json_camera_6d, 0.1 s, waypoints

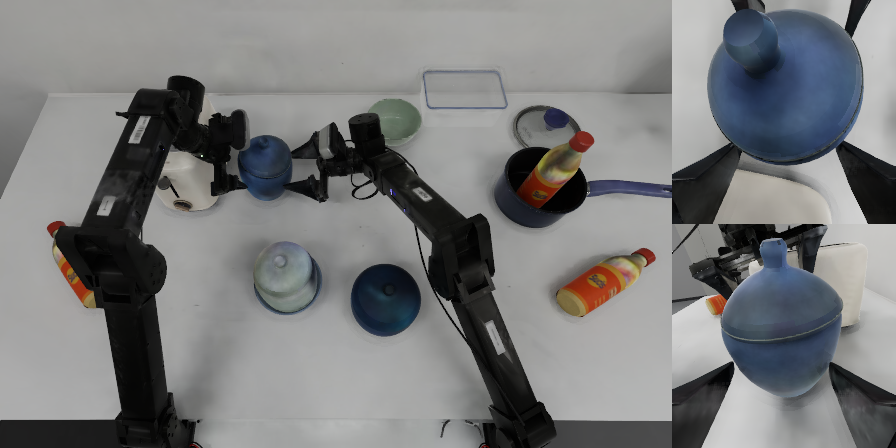R -100 -117 815, -98 12 18, 0 -83 56, 88. L -202 -122 794, 39 22 89, 10 95 -28, 88. Camera 758, -1 -44 -90
{"right": {"position": [-0.100, -0.117, 0.815], "rotation": [-0.219, -0.551, -0.806, 0.001, -0.826, 0.564], "gripper": 0.088}, "left": {"position": [-0.202, -0.122, 0.794], "rotation": [0.917, -0.199, -0.346, 0.100, 0.954, -0.283], "gripper": 0.088}}

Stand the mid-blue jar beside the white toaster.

{"right": {"position": [-0.120, -0.112, 0.795], "rotation": [-0.183, -0.491, -0.852, -0.061, -0.859, 0.508], "gripper": 0.088}, "left": {"position": [-0.170, -0.122, 0.791], "rotation": [0.872, -0.175, -0.457, 0.050, 0.961, -0.273], "gripper": 0.088}}
